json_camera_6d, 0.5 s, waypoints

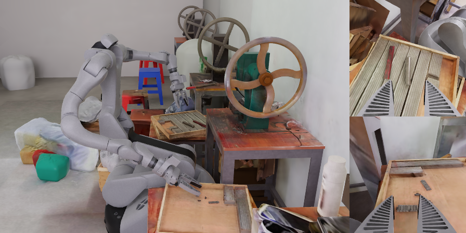R 112 351 1618, 86 52 4, -16 34 -93, 56. L 59 -81 2381, 27 96 0, -77 22 -60, 71. Camera 915, 0 -94 -34
{"right": {"position": [0.112, 0.351, 1.618], "rotation": [0.492, -0.784, -0.377, -0.162, 0.343, -0.925], "gripper": 0.056}, "left": {"position": [0.059, -0.081, 2.381], "rotation": [0.577, -0.162, -0.800, -0.771, 0.216, -0.599], "gripper": 0.071}}

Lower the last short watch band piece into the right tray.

{"right": {"position": [0.112, 0.313, 1.604], "rotation": [0.497, -0.780, -0.381, -0.168, 0.344, -0.924], "gripper": 0.058}, "left": {"position": [0.059, -0.082, 2.381], "rotation": [0.575, -0.159, -0.803, -0.774, 0.212, -0.597], "gripper": 0.072}}
